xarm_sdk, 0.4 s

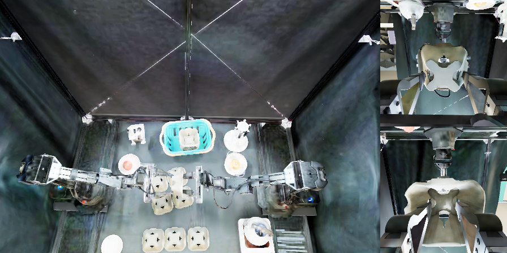R 0 32 248, 0 100 -2, -100 0 0, 39. L 0 61 247, 0 -100 0, 100 0 -1, 60. Camera -223 -3 1254, 44 -1 -90, 2 -100 2
right.set_servo_cartesian([-0.2, 32.4, 248.2, 174.7, 88.6, -95.3])
right.set_gripper_position(545)
left.set_servo_cartesian([0.2, 60.6, 246.9, -68.5, 89.3, -158.3])
left.set_gripper_position(836)

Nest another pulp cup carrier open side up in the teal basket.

right.set_servo_cartesian([55.5, -4.2, 250.9, 204.1, 74.6, -71.9])
right.set_gripper_position(845)
left.set_servo_cartesian([11.2, 126.5, 207.9, -172.2, 78.4, -259.9])
left.set_gripper_position(850)
